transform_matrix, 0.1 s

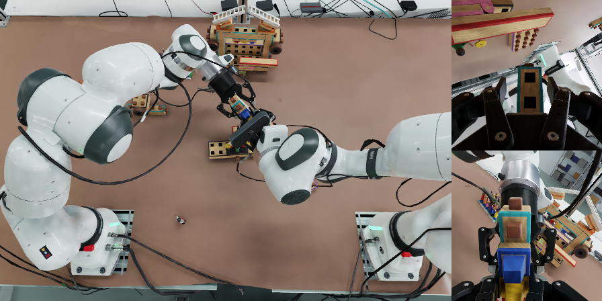R 349 -3 250, 84 28 -47, 49 -75 44, 32. L 373 -13 196, -62 -65 -44, 49 -76 43, 55. Camera -49 58 1044, 33 1 -95, 1 -100 -1
right matrix: 0.229 0.492 0.840 0.349 0.597 -0.753 0.278 -0.003 0.769 0.438 -0.466 0.250; gripper: 0.032
left matrix: 0.611 0.491 -0.620 0.373 -0.053 -0.757 -0.652 -0.013 -0.790 0.431 -0.436 0.196; gripper: 0.055

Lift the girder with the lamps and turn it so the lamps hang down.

right matrix: 0.230 0.491 0.840 0.349 0.596 -0.753 0.277 -0.003 0.769 0.437 -0.466 0.250; gripper: 0.000
left matrix: 0.612 0.487 -0.623 0.374 -0.057 -0.759 -0.649 -0.014 -0.789 0.433 -0.436 0.198
